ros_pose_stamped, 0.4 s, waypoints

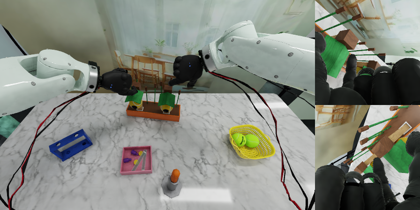R 611 -107 273, 27 -5 -96, -16 -99 1, 54, tips -11 -110 203, -7 -177 194, -10 -130 105, 7 -131 92, 23 -123 99. L 608 126 265, 79 6 -61, 2 -100 -7, 52, tips -38 112 208, -41 181 193, -21 130 100, -12 126 85, 11 123 92. Camera 170 -11 611, 68 0 -74, 0 -100 0
right_pose: {position: {x: 0.6109, y: -0.1071, z: 0.2731}, orientation: {x: 0.987, y: -0.079, z: 0.137, w: 0.015}}
right_gripper: {position: 0.0543}
right_thumb: {thumb_x: -0.0111, thumb_y: -0.1096, thumb_z: 0.2035}
right_index: {index_x: -0.0074, index_y: -0.1768, index_z: 0.1945}
right_middle: {middle_x: -0.0095, middle_y: -0.1302, middle_z: 0.1054}
right_ring: {ring_x: 0.0068, ring_y: -0.1309, ring_z: 0.0922}
right_little: {little_x: 0.0233, little_y: -0.1231, little_z: 0.0990}
left_pose: {position: {x: 0.6081, y: 0.1261, z: 0.2653}, orientation: {x: -0.897, y: 0.006, z: -0.441, w: 0.037}}
left_gripper: {position: 0.0516}
left_thumb: {thumb_x: -0.0383, thumb_y: 0.1120, thumb_z: 0.2082}
left_index: {index_x: -0.0410, index_y: 0.1812, index_z: 0.1930}
left_middle: {middle_x: -0.0207, middle_y: 0.1296, middle_z: 0.1000}
left_ring: {ring_x: -0.0117, ring_y: 0.1256, ring_z: 0.0855}
left_little: {little_x: 0.0108, little_y: 0.1226, little_z: 0.0920}

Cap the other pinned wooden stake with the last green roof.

right_pose: {position: {x: 0.6027, y: -0.1244, z: 0.2773}, orientation: {x: 0.987, y: -0.079, z: 0.138, w: 0.014}}
right_gripper: {position: 0.0570}
right_thumb: {thumb_x: -0.0105, thumb_y: -0.1099, thumb_z: 0.2034}
right_index: {index_x: -0.0071, index_y: -0.1764, index_z: 0.1944}
left_pose: {position: {x: 0.5949, y: 0.1494, z: 0.2707}, orientation: {x: -0.897, y: 0.005, z: -0.441, w: 0.038}}
left_gripper: {position: 0.0549}
left_thumb: {thumb_x: -0.0382, thumb_y: 0.1121, thumb_z: 0.2082}
left_index: {index_x: -0.0408, index_y: 0.1809, index_z: 0.1930}
left_little: {little_x: 0.0108, little_y: 0.1227, little_z: 0.0919}
